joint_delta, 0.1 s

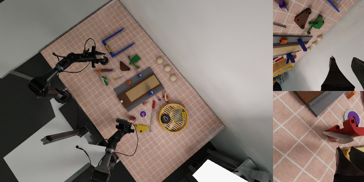R joints 35 79 -25 -63 19 48, 265 -189 62, 57 5 -82, 58 -73 36, 19. L joints 14 84 -59 -63 34 -61, 421 288 229, 78 -33 -53, 61 58 54, 32. Camera 341 -178 1400, 9 11 -99, 78 -63 0

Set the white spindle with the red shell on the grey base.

R488527492418485583501 L500500500500500500501
